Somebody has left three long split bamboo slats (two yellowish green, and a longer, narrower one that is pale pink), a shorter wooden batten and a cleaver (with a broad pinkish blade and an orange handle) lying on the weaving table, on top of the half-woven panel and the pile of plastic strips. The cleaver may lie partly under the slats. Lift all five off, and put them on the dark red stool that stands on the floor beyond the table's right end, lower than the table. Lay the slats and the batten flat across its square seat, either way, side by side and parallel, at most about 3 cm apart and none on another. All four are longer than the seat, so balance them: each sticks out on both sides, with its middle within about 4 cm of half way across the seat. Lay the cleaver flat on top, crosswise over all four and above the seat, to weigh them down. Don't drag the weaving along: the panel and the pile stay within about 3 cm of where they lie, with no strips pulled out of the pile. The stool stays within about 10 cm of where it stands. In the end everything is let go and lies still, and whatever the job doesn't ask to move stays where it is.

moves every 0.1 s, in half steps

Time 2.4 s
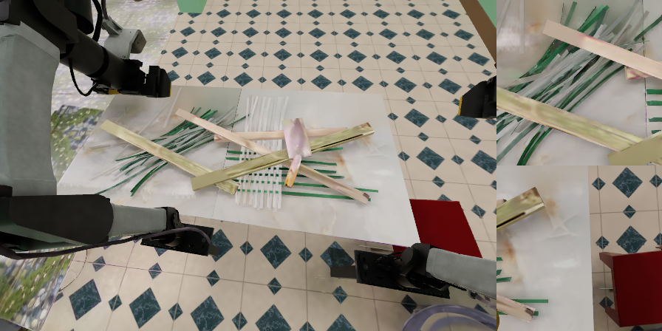C561 R608578320507587549599500485094 L431577349505587549599502486094

R485506500
R472512500500502500500
R449520499500506500494
R434518498503508499494
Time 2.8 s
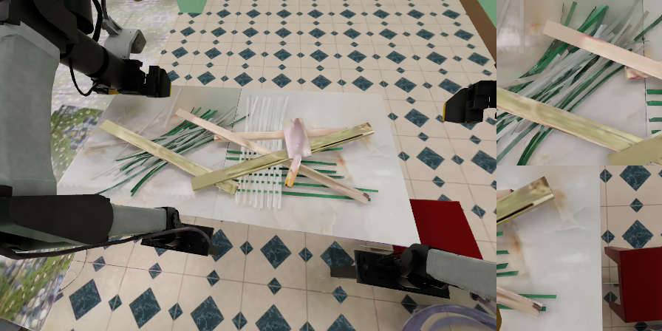C561 R602582321505589545599501487090 L431577349505587549599502486094

R436514494504512500500
R439516495504516500500
R438518499505518498500
R436522498504520500500
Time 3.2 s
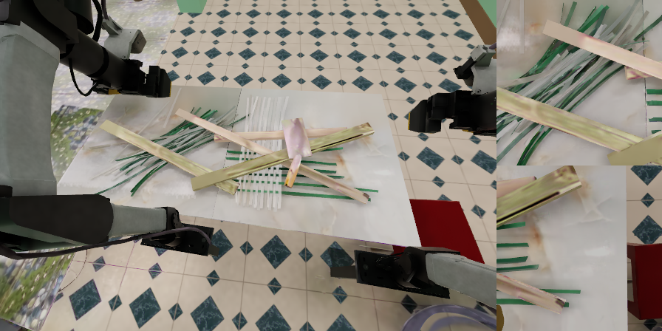C561 R588587320505590544599500487089 L431577349505587549599502486094

R436522498504522500493
R438520499504522500493
R437518501506522500500
R438522505506522500500
